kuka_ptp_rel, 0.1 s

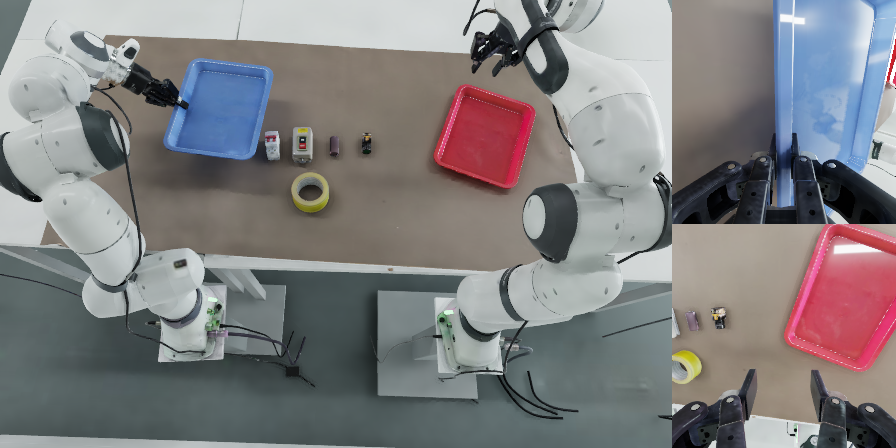R joints 1 -4 0 -97 9 94 1, 539 -354 344, -2 16 -99, -1 -99 -16, 51. L joints 17 18 1 -106 -40 99 42, 555 466 122, -6 -68 -73, -6 -72 69, 12. Camera -183 -6 1142, 35 0 -94, 4 -100 2

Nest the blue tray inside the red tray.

R: PTP_REL {A1 0.20, A2 -0.48, A3 0.02, A4 -1.39, A5 1.06, A6 0.94, A7 -0.03}
R: GRIP(51.6)
L: PTP_REL {A1 -0.46, A2 -0.65, A3 -0.35, A4 -0.83, A5 -0.27, A6 0.55, A7 -0.30}
L: GRIP(0.2)
